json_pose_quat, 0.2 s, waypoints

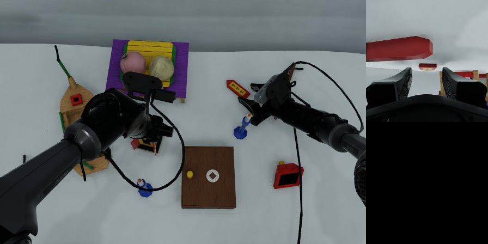R 548 -139 21, 56 66 -50, -77 64 -1, 46. L 401 116 121, 24 -5 -97, 19 98 0, 37. Camera 163 18 791, 36 2 -93, 6 -100 0
{"right": {"position": [0.548, -0.139, 0.021], "rotation": [0.454, -0.373, 0.782, 0.207], "gripper": 0.046}, "left": {"position": [0.401, 0.116, 0.121], "rotation": [0.121, 0.094, 0.988, -0.012], "gripper": 0.037}}

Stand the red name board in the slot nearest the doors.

{"right": {"position": [0.553, -0.135, 0.019], "rotation": [0.455, -0.369, 0.783, 0.208]}, "left": {"gripper": 0.038}}
